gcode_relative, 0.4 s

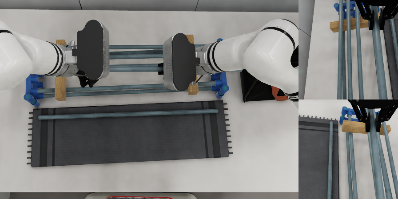R 407 -54 257, 20 45 -87, 97 2 23, 12. L 401 102 271, 24 -29 -92, -97 -1 -25, 12. Camera 145 -4 981, 25 -2 -97, 0 -100 2

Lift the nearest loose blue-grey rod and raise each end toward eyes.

T1 G91 G1 X-16.0 Y4.2 Z20.6 A-14.7 B-0.4 C-11.6 S0.0
T2 G91 G1 X15.1 Y-2.5 Z-20.3 A-15.0 B-0.6 C-11.4 S0.0
